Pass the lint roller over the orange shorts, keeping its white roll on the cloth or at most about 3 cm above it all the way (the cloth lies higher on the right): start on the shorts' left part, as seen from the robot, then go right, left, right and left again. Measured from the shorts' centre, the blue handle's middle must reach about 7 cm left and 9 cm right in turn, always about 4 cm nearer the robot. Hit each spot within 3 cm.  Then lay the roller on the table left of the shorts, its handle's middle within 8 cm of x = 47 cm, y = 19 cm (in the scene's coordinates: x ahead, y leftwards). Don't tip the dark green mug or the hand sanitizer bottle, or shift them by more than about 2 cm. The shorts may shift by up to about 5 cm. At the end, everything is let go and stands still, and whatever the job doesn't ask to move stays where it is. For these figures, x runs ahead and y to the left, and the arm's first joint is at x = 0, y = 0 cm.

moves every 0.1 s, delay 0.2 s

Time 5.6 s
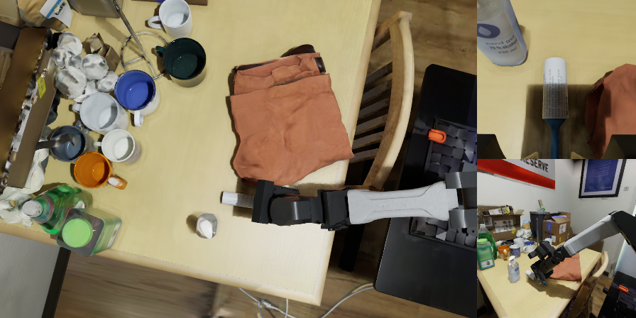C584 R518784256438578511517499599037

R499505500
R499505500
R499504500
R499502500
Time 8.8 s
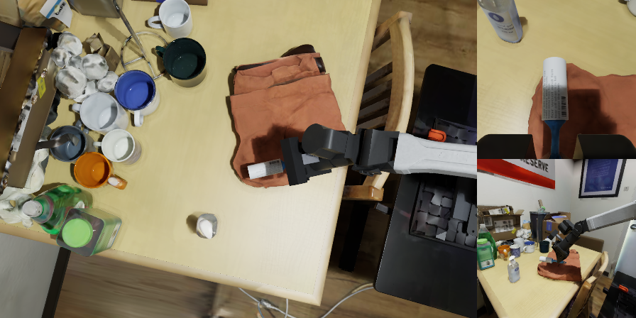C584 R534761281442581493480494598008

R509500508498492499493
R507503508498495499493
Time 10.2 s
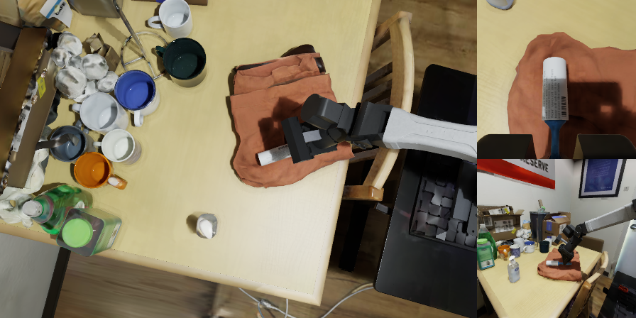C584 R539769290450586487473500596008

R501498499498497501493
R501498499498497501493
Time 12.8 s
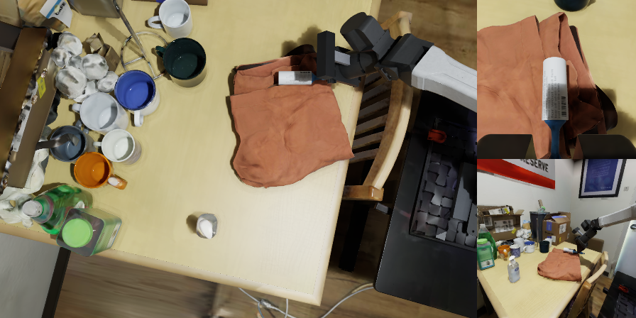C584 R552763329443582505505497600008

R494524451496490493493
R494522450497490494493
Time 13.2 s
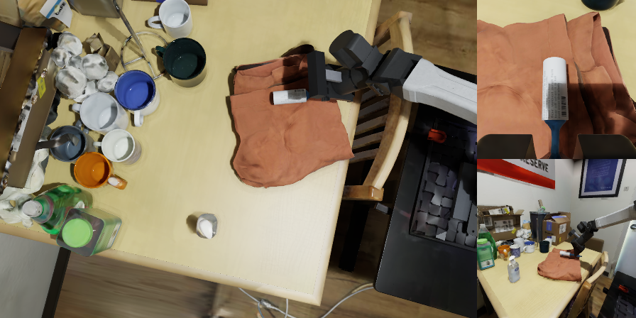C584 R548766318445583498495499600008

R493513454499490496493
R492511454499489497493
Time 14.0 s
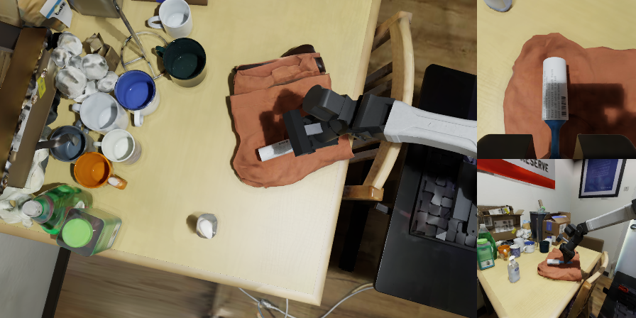C584 R539768291449585484472501596008

R515502540501511500493
R517502545501513500493
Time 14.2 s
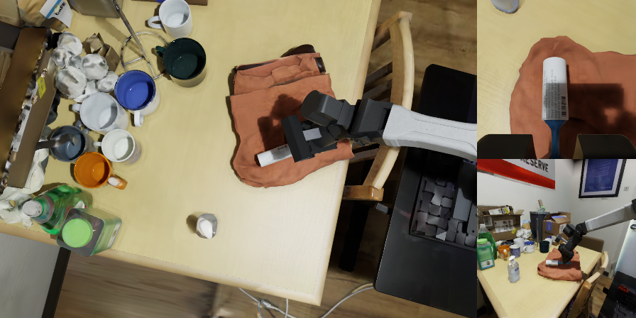C584 R539768290449585484471501596008

R517500544501512500493
R516498541501511501493
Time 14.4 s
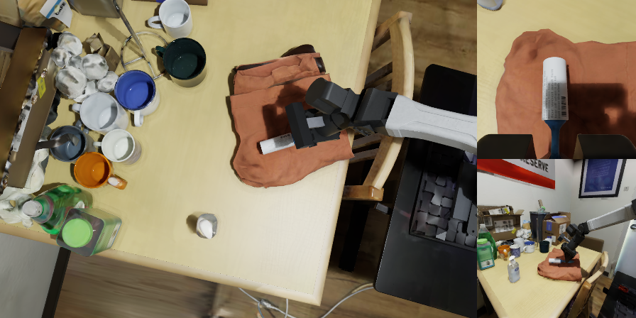C584 R541768298448585487478501597008

R514496539502511501493
R511491540503510503493
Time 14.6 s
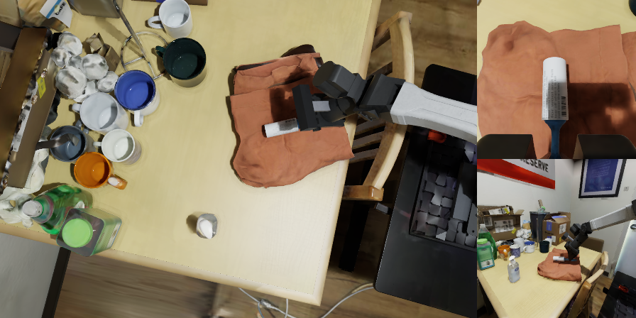C584 R544768306448585491485501599008

R508486541504510504493
R505481542505510505493
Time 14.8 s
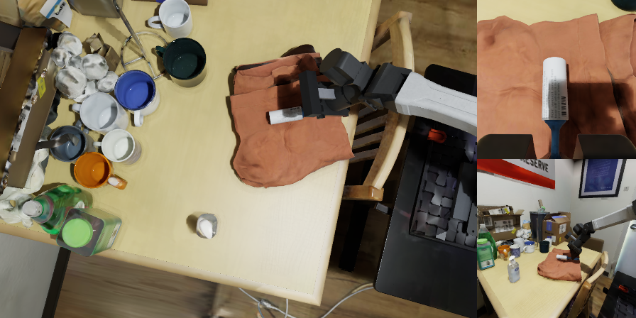C584 R547768312447585494491501600008

R506482540505509505493
R509485537504509504493
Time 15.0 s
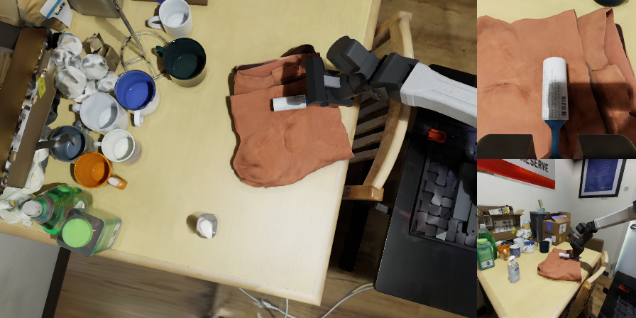C584 R549766319445584498496500600008

R505498510501503500493
R499508486499498498493
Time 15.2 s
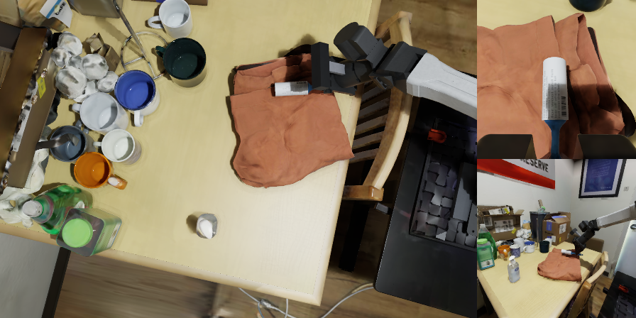C584 R551764325443582503501498600008

R493514466498493496493
R491520454497490495493
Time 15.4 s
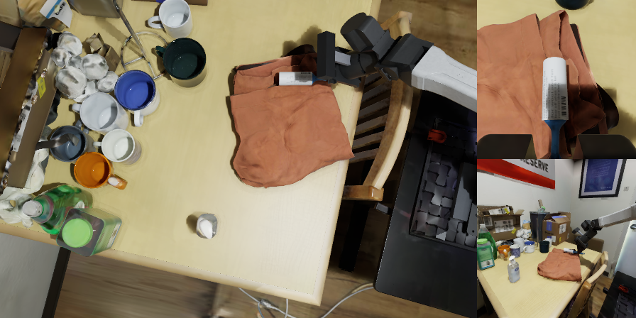C584 R552763329443582505504497600008

R494524449496490493493
R496522451497490494493
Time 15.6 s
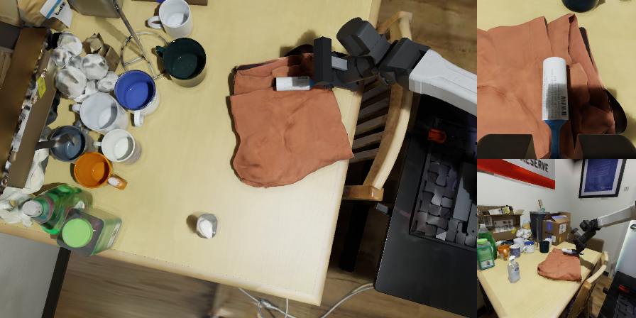C584 R550764324443582502500498600008

R494518453498490495493
R494516453498490495493
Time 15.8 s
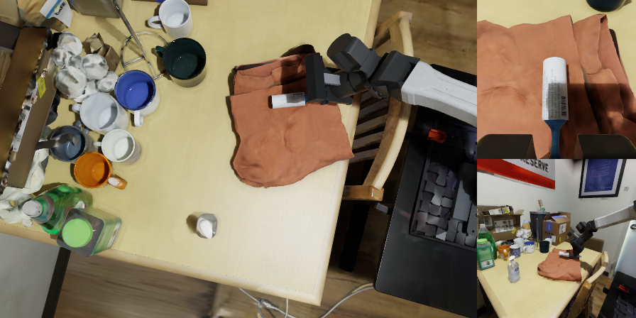C584 R548766318445583498495499600008

R492512453499489496493
R492511453499489497493
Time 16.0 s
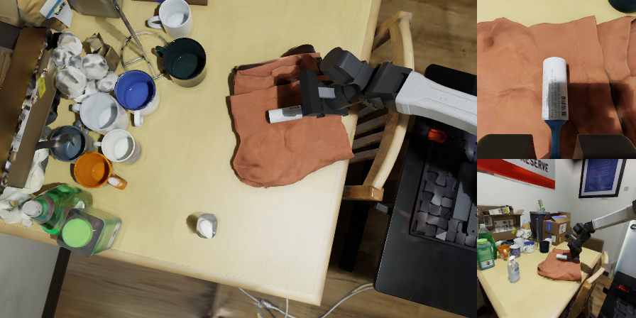C584 R546768311447584494489501599008

R494511453499489497493
R495510453500489497493
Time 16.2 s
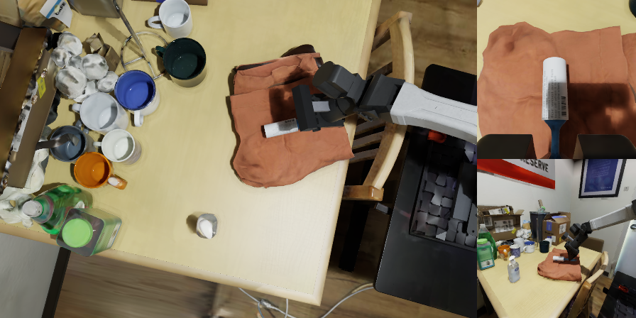C584 R543768302448585489481501598008

R496509452500489497493
R497508452500489498493
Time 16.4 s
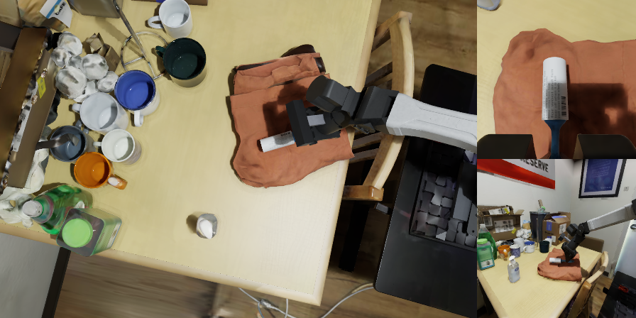C584 R540768295449585486475501597008

R497507453500490499493
R497507454500492501493
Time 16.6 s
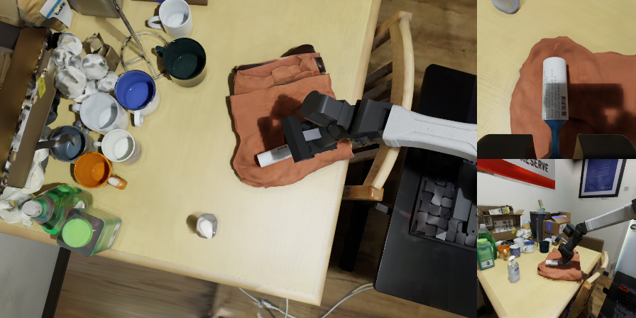C584 R538768288450585483469501595008

R495505455500493503493
R492504455500495506493
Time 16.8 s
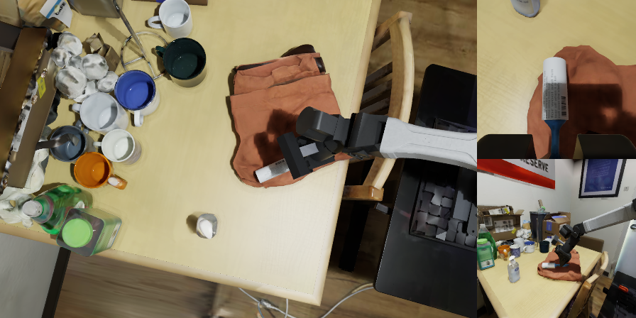C584 R537769280451585479463501593008

R488501456500497510493
R485499457499498512493
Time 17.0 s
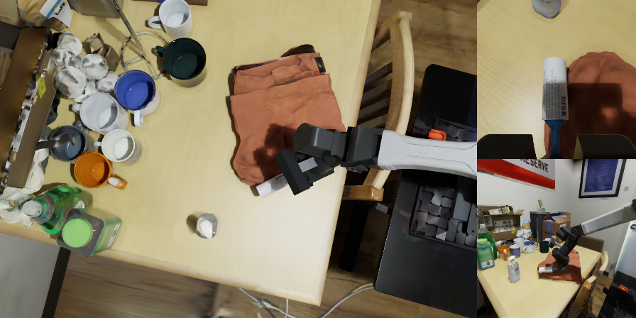C584 R537771273453585476457502590008

R484500459499499513493
R482500462498501513493
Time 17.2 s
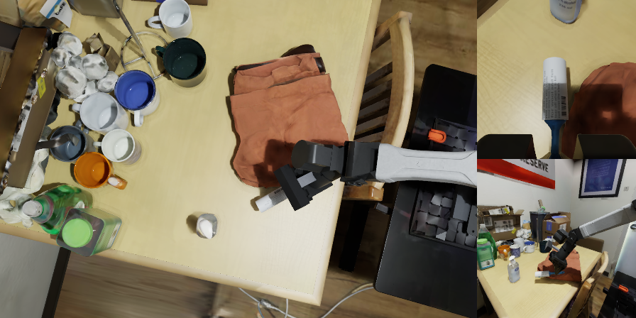C584 R536773267453585474454502589008

R482501465498502513493
R485499476499503511493
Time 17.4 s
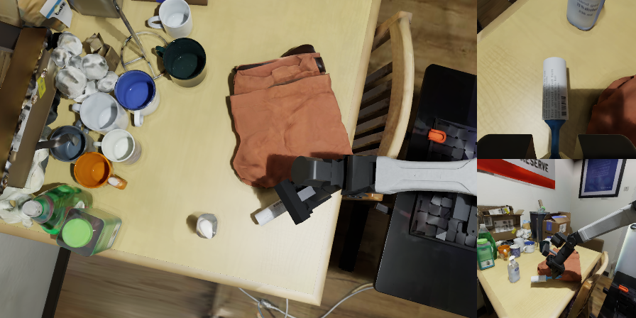C584 R535775260453583471451502587008

R488505484499503507493
R491510491500504505493
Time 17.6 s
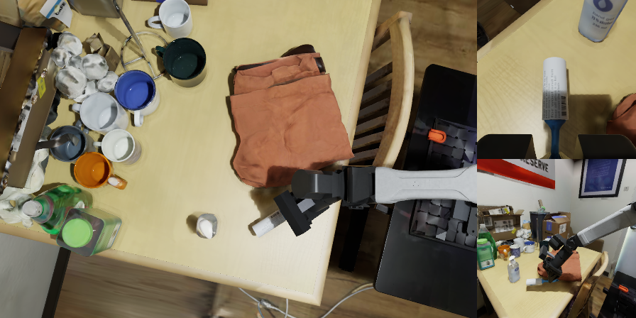C584 R533776254450581469449501586008

R494516493500504502493
R498522492501504500493
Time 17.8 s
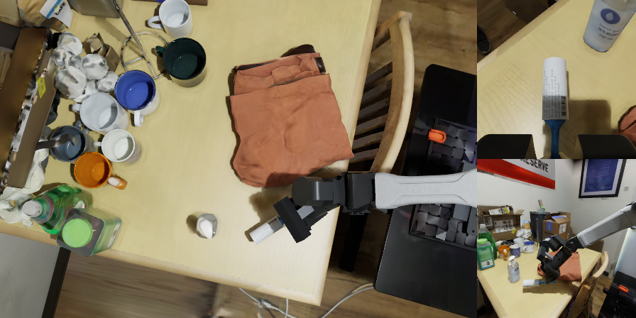C584 R531776250446578468449500586008

R502526492501503498493
R503524493501503498493
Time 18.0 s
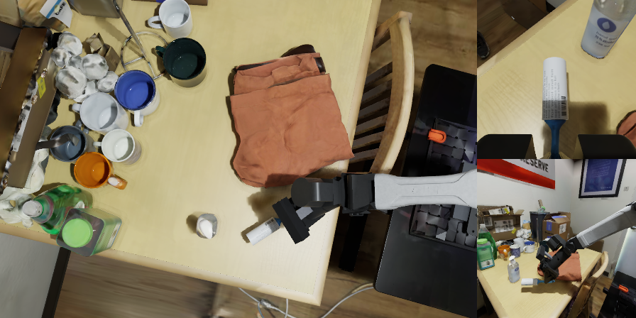C584 R529776249444576468449499586008

R503521495501503498493
R502520496501504499493
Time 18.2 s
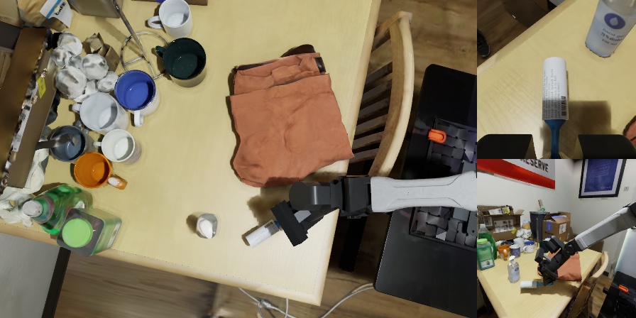C584 R529779248445577467449500586008

R502520496501504499493
R502520496501503499493
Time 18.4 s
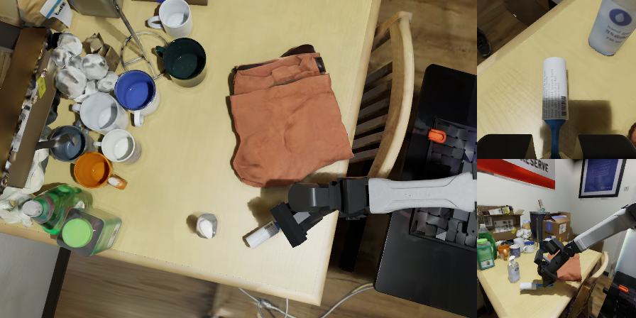C584 R529780247446577467449501586008

R503518497501503499493
R504515498501503499493
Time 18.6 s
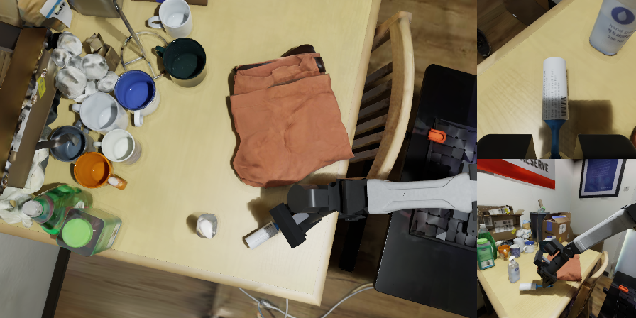C584 R529781247446577467449501586008

R504513499501503499493
R504512499501503499493
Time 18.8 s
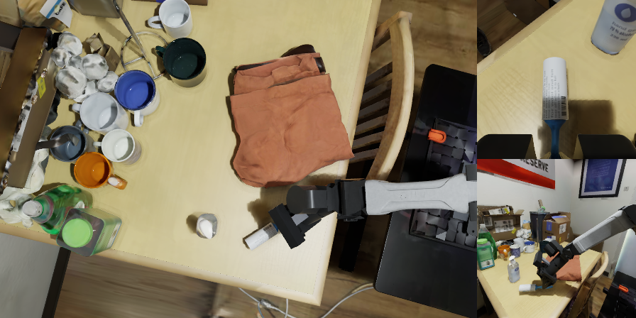C584 R529782246446577467449501586008

R504512498501503499493
R504512499501503499493
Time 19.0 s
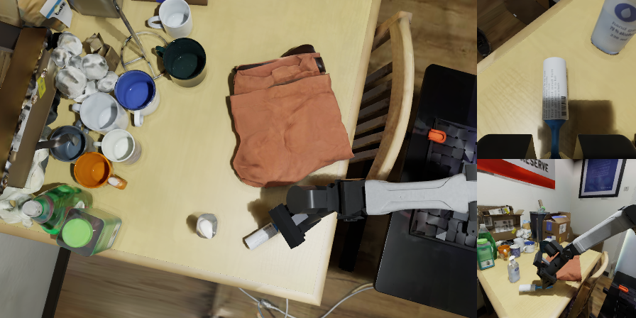C584 R529782246446577467449501586008

R504511499501503499493
R503508500
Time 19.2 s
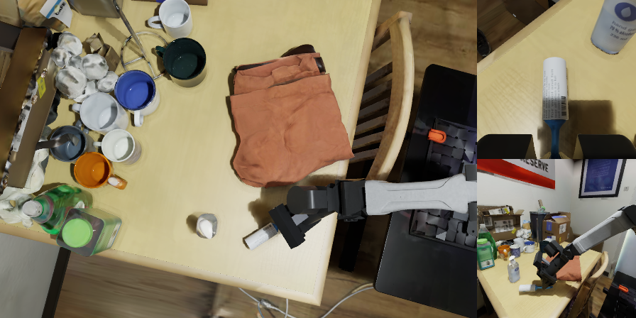C584 R529783246446577467449501586008

R500503501
R498499501
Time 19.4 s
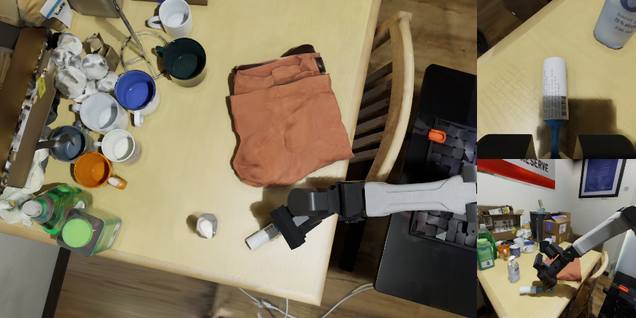C584 R530785245446578468450501587008

hold
hold
